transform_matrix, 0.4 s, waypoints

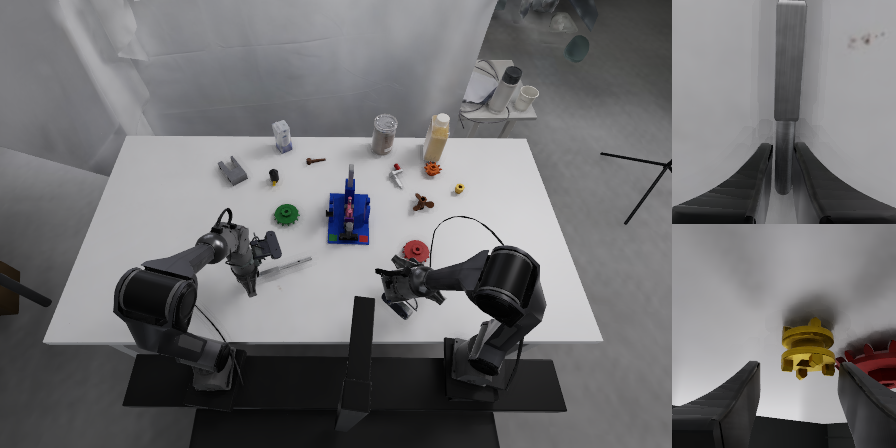R 208 -218 41, 42 -50 -76, 76 65 -1, 47. L 212 242 35, 2 -1 -100, -94 -34 -1, 10. Camera -173 38 927, 52 -2 -85, -1 -100 2
right matrix: -0.499 0.756 0.423 0.208 0.567 0.654 -0.501 -0.218 -0.655 -0.010 -0.755 0.041; gripper: 0.047
left matrix: 0.336 -0.942 0.016 0.212 -0.942 -0.337 -0.006 0.242 0.011 -0.014 -1.000 0.035; gripper: 0.010

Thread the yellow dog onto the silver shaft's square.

right matrix: -0.503 0.756 0.419 0.219 0.570 0.654 -0.496 -0.228 -0.649 -0.011 -0.761 0.019
left matrix: 0.093 -0.983 0.160 0.212 -0.994 -0.101 -0.045 0.228 0.060 -0.155 -0.986 0.062; gripper: 0.000
